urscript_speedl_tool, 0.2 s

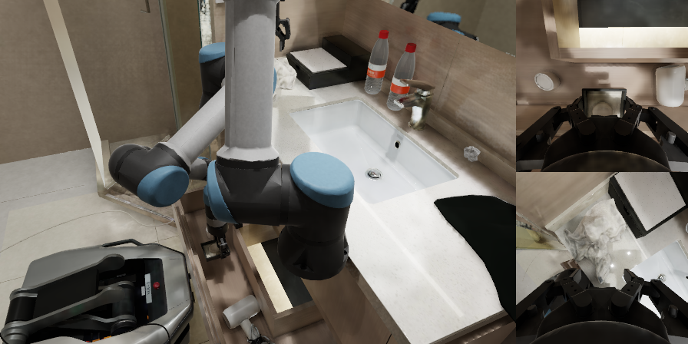R 31 453 1183, 3 99 11, 98 0 -22, 85. L -143 1094 867, -1 100 0, 37 0 -93, 77. Camera 1270, 0 64 77, 100 0 0

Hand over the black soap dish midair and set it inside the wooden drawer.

speedl(in_tool([-0.070, 0.005, 0.153, -0.01, -0.50, 0.02]), a=5) # right
rq_move(0) # right
speedl(in_tool([0.001, -0.001, 0.162, 0.00, 0.00, 0.00]), a=5) # left
rq_move(146) # left
